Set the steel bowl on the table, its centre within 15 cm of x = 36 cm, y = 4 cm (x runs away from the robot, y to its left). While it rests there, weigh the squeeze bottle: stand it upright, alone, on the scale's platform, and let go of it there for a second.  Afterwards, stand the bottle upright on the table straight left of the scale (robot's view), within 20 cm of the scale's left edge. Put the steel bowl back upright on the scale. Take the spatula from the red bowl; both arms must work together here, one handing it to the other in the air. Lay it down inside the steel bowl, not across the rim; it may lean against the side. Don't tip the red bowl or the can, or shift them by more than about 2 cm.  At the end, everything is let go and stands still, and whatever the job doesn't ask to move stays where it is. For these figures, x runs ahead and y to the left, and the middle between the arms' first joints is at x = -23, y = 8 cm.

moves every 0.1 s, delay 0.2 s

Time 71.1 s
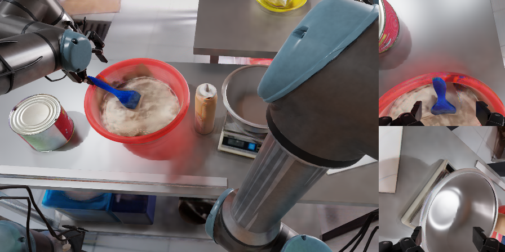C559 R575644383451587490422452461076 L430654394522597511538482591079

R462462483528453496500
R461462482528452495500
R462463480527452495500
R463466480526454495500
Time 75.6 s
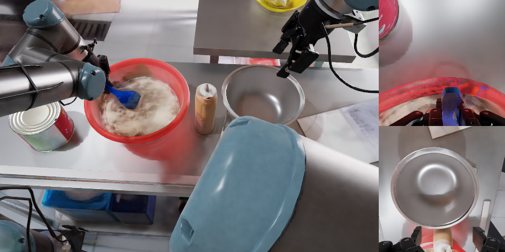C559 R553622372466594501496500400076 L432670394519597514528481594022

L513430501
L520426500
L526424499
L527431499
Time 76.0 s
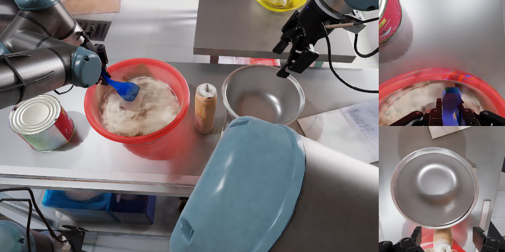C559 R553622372466594501496500400076 L434656394519597514529481594022

L527439499
L520456499
L513470499
L507482500
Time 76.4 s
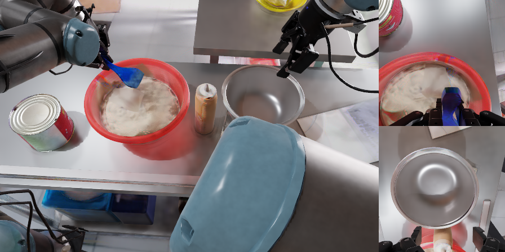C559 R553622372466594501496500400076 L440642394519597514529481594022

L504490500
L502494500
L501496500
L501497500
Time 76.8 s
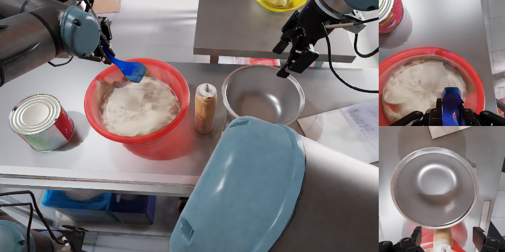C559 R553622372466594501496500400076 L442637394519597514529481594022

L500498500
hold
hold
hold
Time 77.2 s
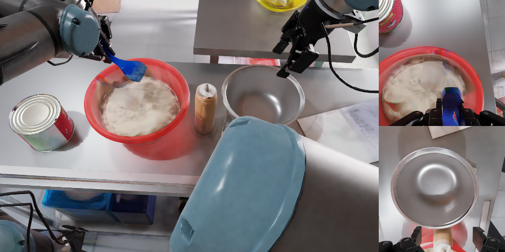C559 R553622372466594501496500400076 L443636394519597514528481594022

hold
L506500501499499499490
L525499504499498497490
L553497506498496494490
L587495507496493491490
L620493503494491488490
L602495501494492490490
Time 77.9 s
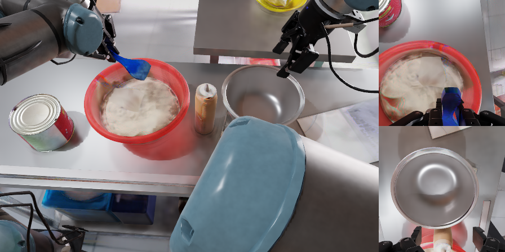C559 R553622372466594501496500400076 L450635395522597514526481595022

L622495493492491488490
L638495483490490487490
L613496484491492489490
L629496473489492488490
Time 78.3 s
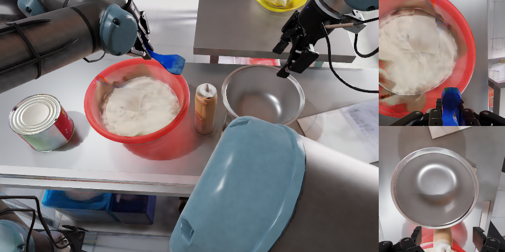C559 R553622372466594501496500400076 L474634395529595511518483597022

L637497462487492488490
L610498466489493491490
L615499457487493491490
L610500452487493492490
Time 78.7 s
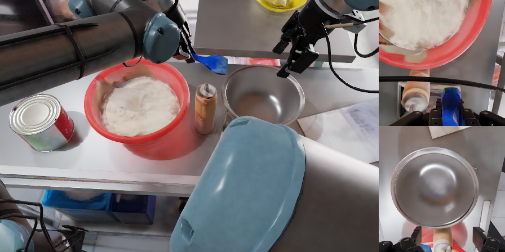C559 R553622372466594501496500400076 L509633388539592504509492599022

L603500451487494493490
L584500457489495495490
L557501469493497497490
L534501481496498498490
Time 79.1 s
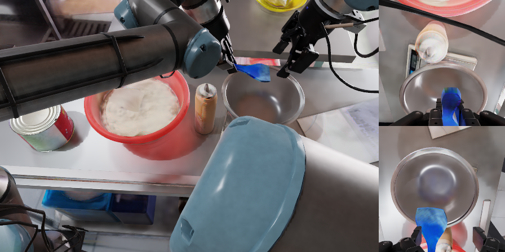C559 R553622372466594501496500400076 L531632378545589498504500600022

L518501490
L509501495
L504501498
L502501499
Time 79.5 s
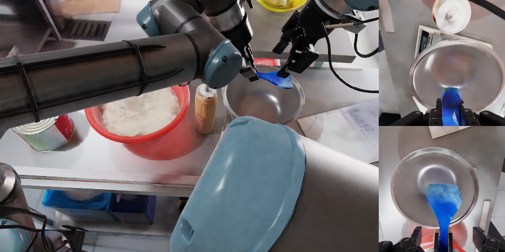C559 R553622372466594501496500400076 L542632373547588495501505600022

L501501499
hold
hold
hold
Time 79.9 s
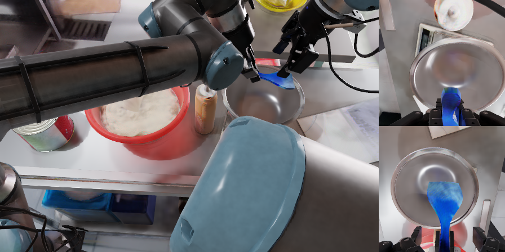C559 R553622372466594501496500400076 L543632372547588495501505600022

hold
L502493500
L504485500
L508473500
L511464500
L511462500
L510464500
L507473500
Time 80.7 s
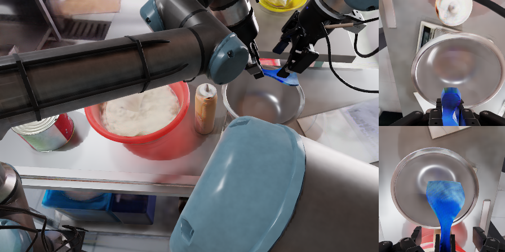C559 R553622372466594501496500400076 L545626372547588495501505600022

L504482500
L502490500
L501494500
L500497500
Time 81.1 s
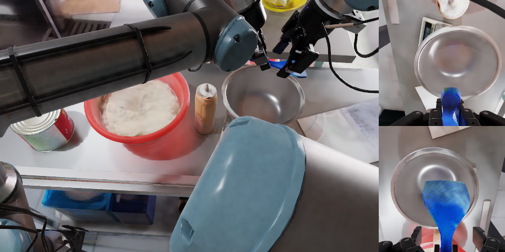C559 R553622372466594501496500400076 L546620372547588495501505600022

hold
hold
hold
hold
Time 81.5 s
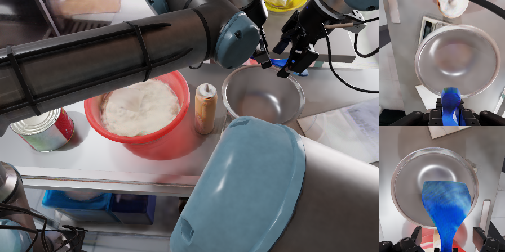C559 R553622372466594501496500400076 L547619372547588495501505600022

R500500500500500500460
R500500500500500500460
R500500500500500500460
hold
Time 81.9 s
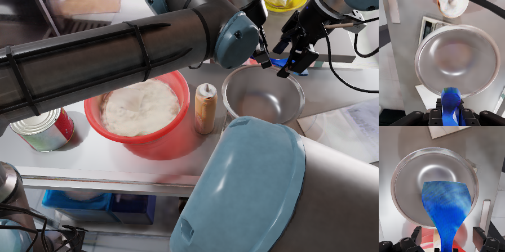C559 R553622372466594501496500400076 L547619372547588495501505600022

R500500500500500500460
R500500500500500500460
R500500500500500500463
R500500500500500500464
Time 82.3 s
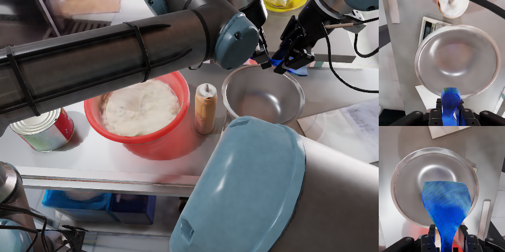C559 R553622372466594501496500400037 L547620372547588495501505600022

R500500500500500500467
R500500500500500500467
R500500500500500500467 L500499500500500500522
L500499500500500500522
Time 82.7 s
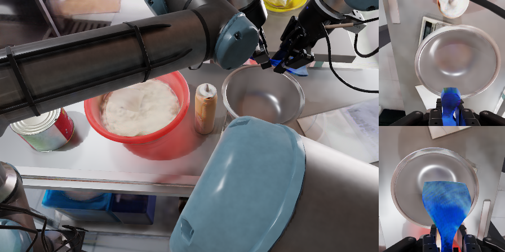C559 R553622372466594501496500400034 L547620372547588495501505600022

L500499500500500500522
L500500500500500500522
L496493500500500500516
L492485501
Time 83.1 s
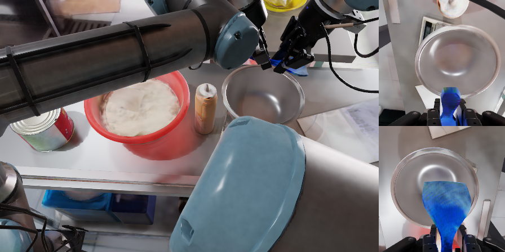C559 R553622372466594501496500400034 L547620372547588495501505600035

L483470501500500500540
L475457501500500500540
L463448499500500500540
L454442497500500500540
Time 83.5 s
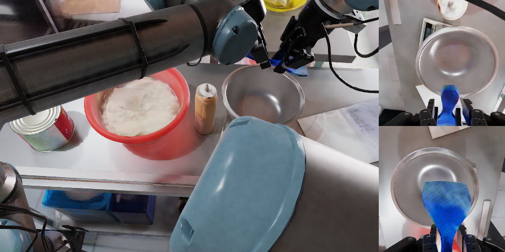C559 R553622372466594501496500400034 L544615372547588495501505600044

L453445495500500500530
L454450494500500500516
L466464495
L478477496
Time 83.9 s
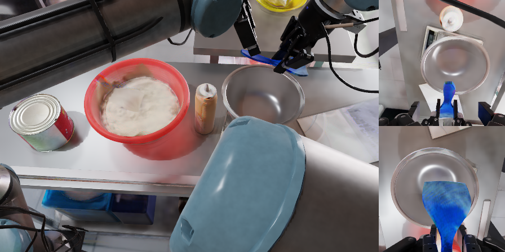C559 R553622372466594501496500400034 L535604372547588495501505600084

L488487497
L494493498
L497497499
L498498500
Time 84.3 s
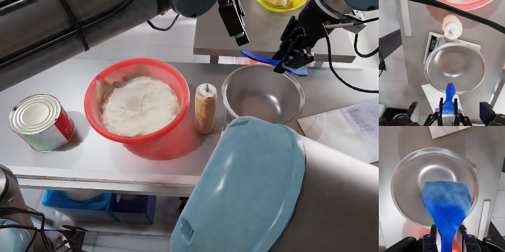C559 R553622372466594501496500400033 L529597371546588495501505600087

hold
hold
hold
hold
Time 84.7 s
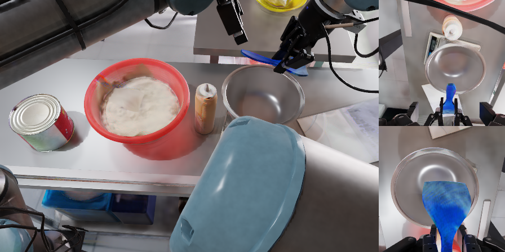C559 R553622372466594501496500400033 L528596371547588495501505600087

hold
R501506502
R502524508
R504550515
R503579520500500498490
R501601522
R497615518499500497490
R494616512
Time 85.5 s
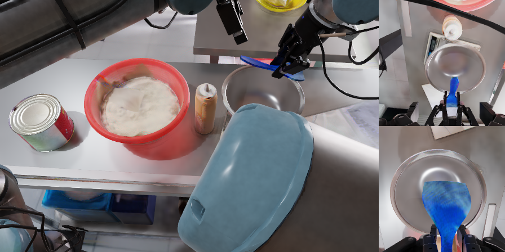C559 R554635376467594501496500400033 L528596371547588495501505600087

R491606505
R491583500499500498490
R493556498
R495533497
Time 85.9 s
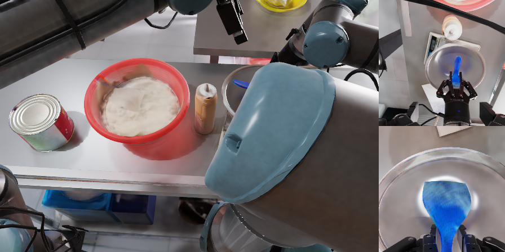C559 R553659379468595501496500400033 L528596371547588495501505600087

R497518498
R498509499
R498504499
R498502499
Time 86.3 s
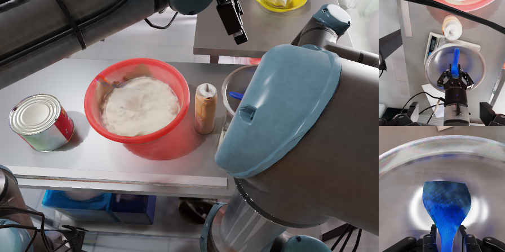C559 R552669378469595501496499400033 L528596371547588495501505600087

R499501499
hold
hold
hold
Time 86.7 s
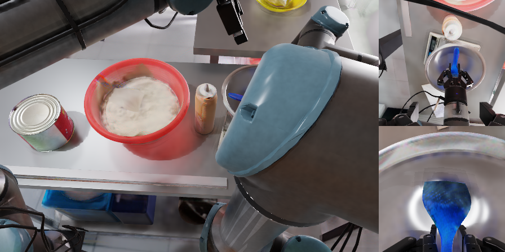C559 R551670378469595500496499400033 L528596371547588495501505600087

R500506500
R500512500
R500515500
R500516500
R500515501
R500511501
R500507501
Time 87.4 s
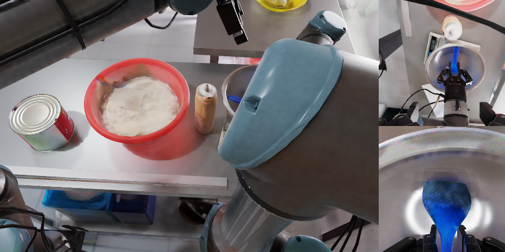C559 R551673378469595500496499400033 L528596371547588495501505600087

R500504500500500500520
R500502500500500500520
R500501500500500500520
R500500500500500500520
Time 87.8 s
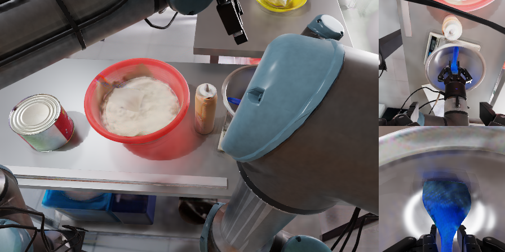C559 R551675378469595500496499400033 L528596371547588495501505600087

R501490500500500500518
R502480500
R505459500
R508441500
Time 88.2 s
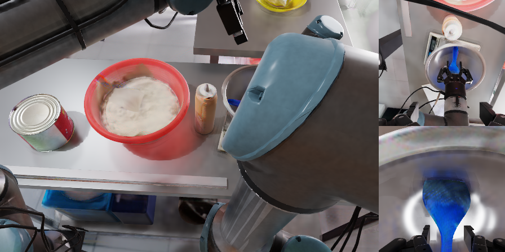C559 R551675378469595500496499400053 L528596371547588495501505600087

R515426498501500500535
R521415496501500500535
R519432496501500500535
R524430494501500500535
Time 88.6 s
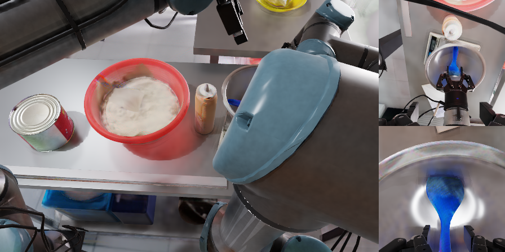C559 R554661378469595500496499400053 L528596371547588495501505600087

R528429493500500500524
R530430492500500500510
R530432492
R523449493
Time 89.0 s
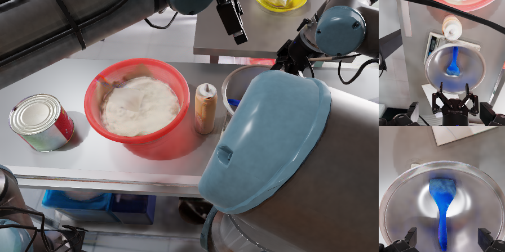C559 R558647377469595500496499400088 L528596371547588495501505600087

R515466495
R509480497
R505489498
R503494499
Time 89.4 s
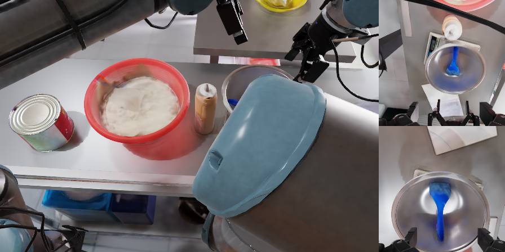C559 R564634375469595500496499400088 L528596371547588495501505600087

R502496499
R501498500
hold
hold
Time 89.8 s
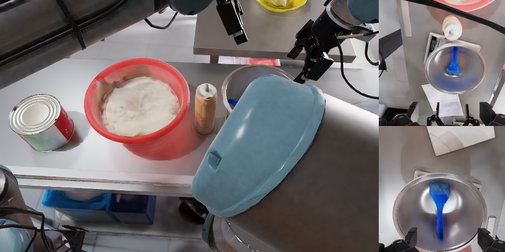C559 R565632375469595500496499400088 L528596371547588495501505600087

hold
hold
hold
hold
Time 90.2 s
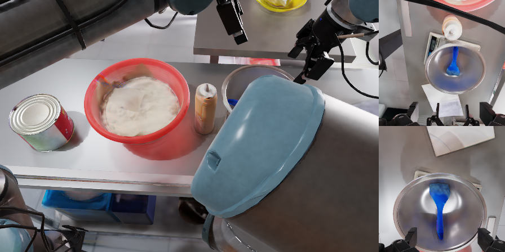C559 R565632375469595500496499400088 L528596371547588495501505600087

hold
hold
hold
hold
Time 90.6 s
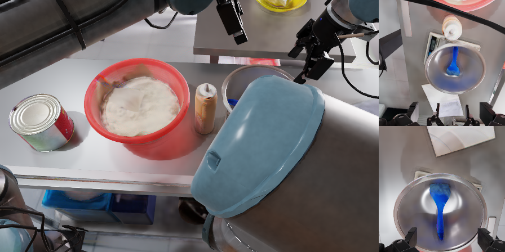C559 R565632375469595501496499400088 L528596371547588495501505600087

hold
hold
hold
hold
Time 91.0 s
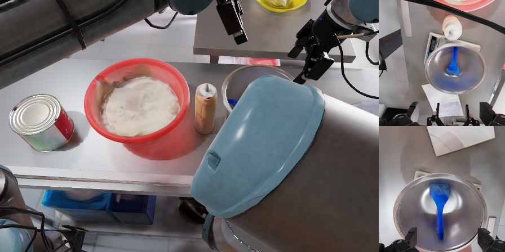C559 R565632375469595501496499400088 L528596371547588495501505600087

done
